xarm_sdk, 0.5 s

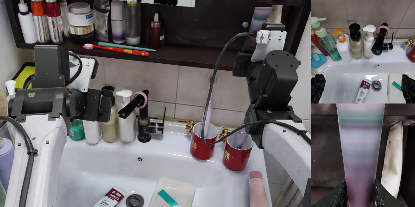R 429 -133 434, 96 9 27, 9 -100 1, 29. L 271 230 316, 84 0 -54, -1 -100 -1, 94. Camera -252 0 717, 80 11 -59, 16 -99 3
right.set_servo_cartesian([428.7, -132.7, 434.0, 2.6, -74.2, -177.4])
right.set_gripper_position(260)
left.set_servo_cartesian([270.6, 230.0, 316.3, -178.9, -57.3, -1.5])
left.set_gripper_position(850)

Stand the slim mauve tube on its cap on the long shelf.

right.set_servo_cartesian([469.0, -126.4, 410.8, 3.1, -77.3, -177.9])
right.set_gripper_position(210)
left.set_servo_cartesian([270.6, 230.0, 316.4, -178.9, -57.4, -1.5])
